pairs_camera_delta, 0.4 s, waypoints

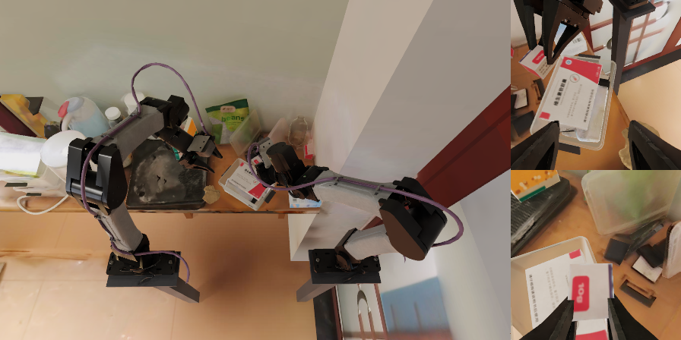R 17 -16 902, -47 -22 85, 80 -50 32, 21. L -123 -22 846, 75 53 39, -39 83 -40, 49. Camera 922, 1 -50 -87

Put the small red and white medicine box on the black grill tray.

R: position x=-45 y=+19 z=-39 rotation rx=+6.1 ry=-13.3 rz=-15.9 grip=-21 | L: position x=+3 y=+2 z=-8 rotation rx=-2.6 ry=+1.1 rz=-1.6 grip=-1
